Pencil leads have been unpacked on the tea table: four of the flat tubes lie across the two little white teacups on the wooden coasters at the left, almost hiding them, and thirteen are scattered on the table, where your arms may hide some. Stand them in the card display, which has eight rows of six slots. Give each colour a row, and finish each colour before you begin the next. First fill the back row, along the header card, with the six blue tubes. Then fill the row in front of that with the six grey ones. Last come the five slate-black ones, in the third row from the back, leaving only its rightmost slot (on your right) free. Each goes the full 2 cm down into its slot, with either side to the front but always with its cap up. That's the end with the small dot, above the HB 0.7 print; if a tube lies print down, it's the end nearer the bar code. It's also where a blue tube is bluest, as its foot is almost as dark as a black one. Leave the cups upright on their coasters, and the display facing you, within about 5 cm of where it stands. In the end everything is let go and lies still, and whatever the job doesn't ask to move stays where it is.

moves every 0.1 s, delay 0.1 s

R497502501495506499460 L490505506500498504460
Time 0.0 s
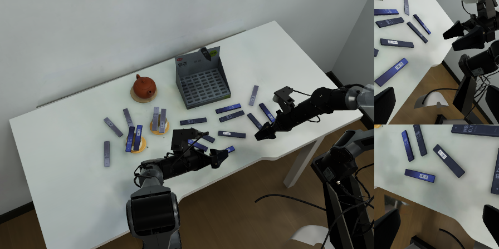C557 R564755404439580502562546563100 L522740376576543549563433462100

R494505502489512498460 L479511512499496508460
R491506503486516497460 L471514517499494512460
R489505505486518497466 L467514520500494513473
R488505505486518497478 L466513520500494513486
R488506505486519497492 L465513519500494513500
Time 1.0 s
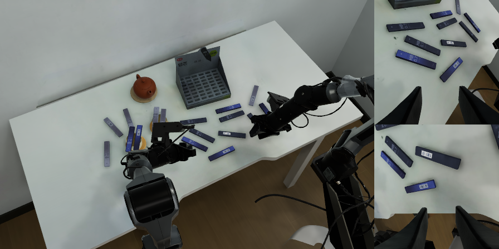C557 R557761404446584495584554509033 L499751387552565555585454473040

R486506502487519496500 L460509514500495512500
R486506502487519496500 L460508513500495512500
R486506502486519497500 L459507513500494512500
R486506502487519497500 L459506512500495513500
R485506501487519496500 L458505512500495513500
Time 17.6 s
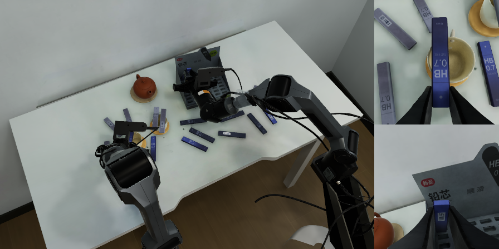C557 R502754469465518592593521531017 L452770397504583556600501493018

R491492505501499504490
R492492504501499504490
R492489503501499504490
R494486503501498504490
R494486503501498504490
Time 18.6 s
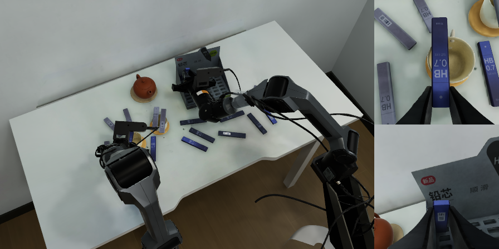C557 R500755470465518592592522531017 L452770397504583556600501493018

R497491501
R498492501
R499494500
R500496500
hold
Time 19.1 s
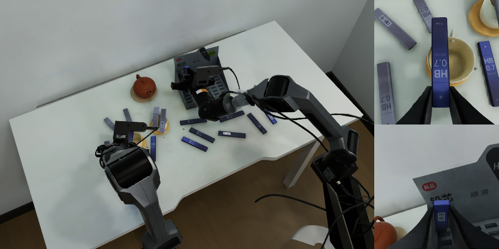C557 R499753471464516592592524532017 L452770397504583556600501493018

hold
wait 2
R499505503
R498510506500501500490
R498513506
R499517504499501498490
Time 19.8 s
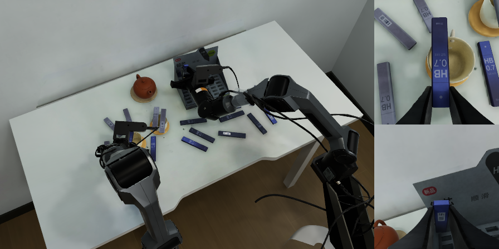C557 R499752472464515592591525532017 L452770397504583556600501493018

R500518501499500497490
R500517499499500497490
R501515498499500497490
R501514497499500497490
R502511496499500497490
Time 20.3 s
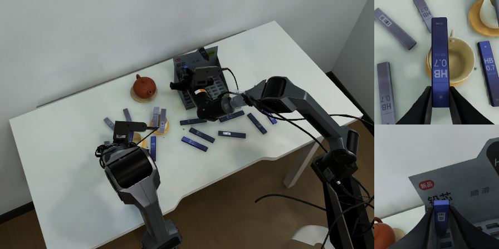C557 R499755472464516592592524532017 L452770397504583556600501493018

R502510496499499497490
R503510495499499496490
R504510495499499496490
R504507493499499497490
R503505492499499497490
R504505494499500497490
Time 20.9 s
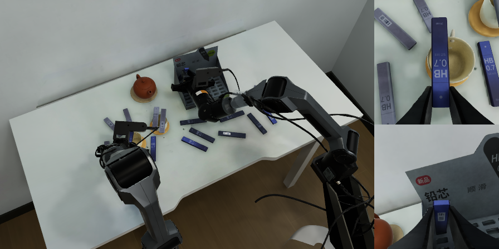C557 R500757471464517592592522532017 L452770397504583556600501493018

R505505496499500497490
R506505499
R507505501
R506508501498501497490
R505510500498500496490
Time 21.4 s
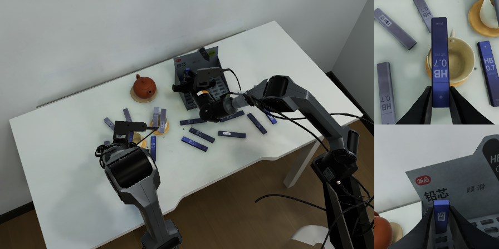C557 R501756471464518591592521533017 L452770397504583556600501493018

R503509500497500494490
R503509501496500493490
R502509501496499493490
R501508502496499494490
R501506502496499494490
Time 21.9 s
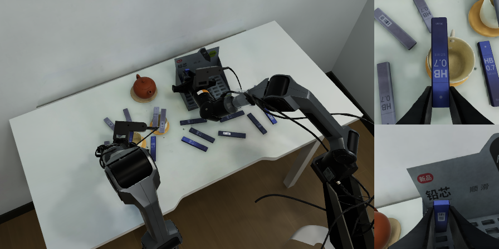C557 R500757471463522590593517534017 L452770397504583556600501493018

R501507502496499494490
R501505502496500495490
R501502503497500497490
R502502503498500498490
R502503502
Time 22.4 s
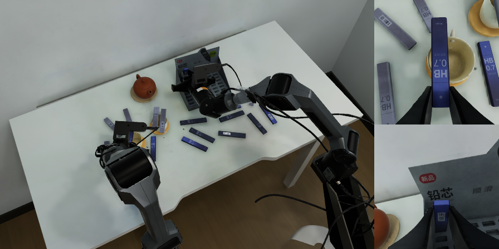C557 R500757471462527589593514535017 L452770397504583556600501493018

R502503501
R502503501
R502503501
R502503501
R502502501
R502502501
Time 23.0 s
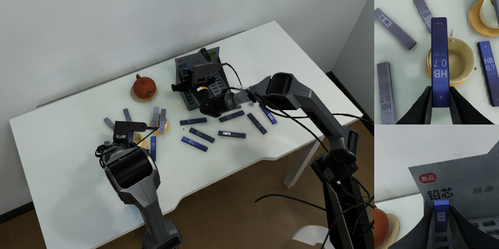C557 R500757471462527588593514535017 L452770397504583556600500493018

R502502501
R501502500
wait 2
R497505503497500495490 L500490500
R493508505493500491490 L500481500
R489509507491501489490 L500474502500504503490
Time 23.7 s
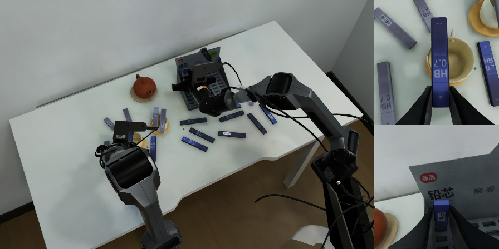C557 R500758472464530588593512534017 L452769396504583556600500493018

R487510507490502489490 L500470505500508507490
R487511505492503491490 L502474509500514512490
R487511503494503493490 L504478512499518514490
R491511500496502495490 L507482515499520516490
R495510499498501497490 L508483516499520516490
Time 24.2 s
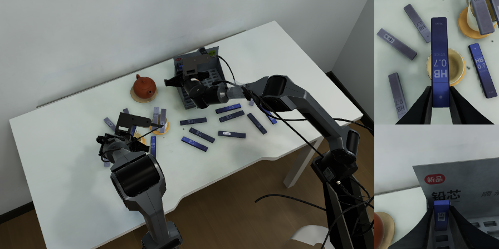C557 R495759476471543586596505529017 L453761398503584554597511478017

R498508499 L509483518499519516490
R499506499 L509483520499519516490
R501504500501499499514 L510484521500519516490
R502504501501498499509 L511486521499519517490
R502504500500497499506 L512488522499519517490
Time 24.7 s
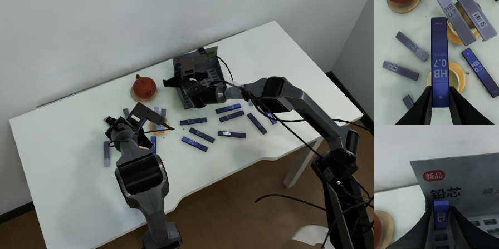C557 R495761476473544585596504529023 L458756405501586551582528451017

R500502499500497500500 L512489522498519517490
R502495491 L512489523498518516490
R505491484 L513489523499518517490
R514481481501500502500 L513490523499518517490
R520472481502503503500 L513490523499517517490
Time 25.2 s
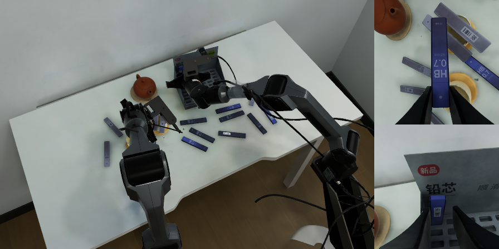C557 R497761474472546584595503530026 L464753413495588548558542430017

R515476486503503503500 L508492517499512512490
R517473497503504503500 L507492515500509510490
R520472505503504503500 L507493514500509510490
R526468510503505503500 L509492516500510511490
R521475509503504503500 L507493513501508509490
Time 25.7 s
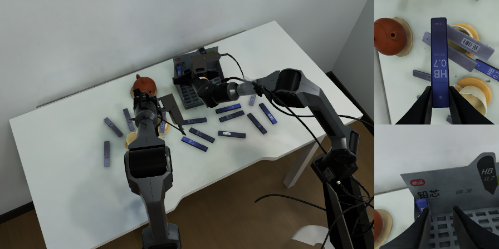C557 R504750471473543586596507527026 L468751418490588547537547420017

R523475512503505502500 L507493514501508509490
R525474512503505502500 L508493515501508510490
R529469513504505503500 L510493518500510512490
R523476510503504502500 L507493514501507509490
R523475510503505502500 L507493514501507509490
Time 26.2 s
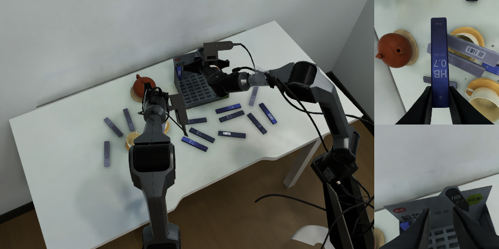C557 R514739476477540589597510521026 L472751423484587547520549415017

R525474510503505502500 L508494515501508510490
R529471512504505503500 L510494518501510512490
R524478509503504502500 L508494514501508509490
R524478509503504502500 L508493514501507509490
R526475509503504502500 L510493515501508510490
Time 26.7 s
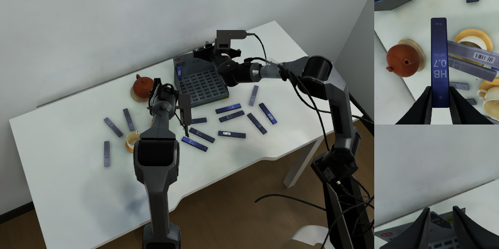C557 R523729481481537591598514515026 L475750427479586547504549413017

R530470511504505503500 L512493517501510512490
R523477509503504502500 L510493514502507509490
R523478508503504502500 L509493514502507510490
R525477508503504501500 L510492515502508511490
R530473510503504502500 L513492517501510512490
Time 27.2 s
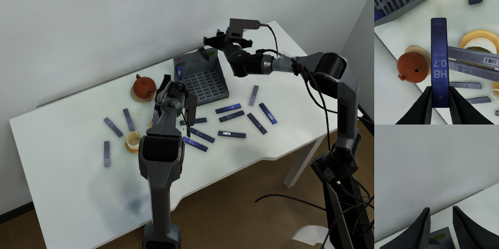C557 R533719485485533593598518509026 L479750431474583549488548413017

R523479508503503502500 L510493514502507509490
R523480507503503502500 L511492514502507510490
R524480507502503502500 L512492515502508511490
R528475508503503503500 L514491517502510513490
R521480506502502502500 L511492514502507509490
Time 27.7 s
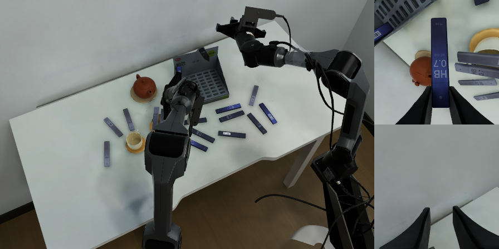C557 R544709490490529595598522504026 L484749436469580552472544415017

R510490502 L514490516502509512490
L518488519502512516490
R497502498 L523485522502515520490
R497502498 L525483524503516521490
R498501499 L525481524503516522490
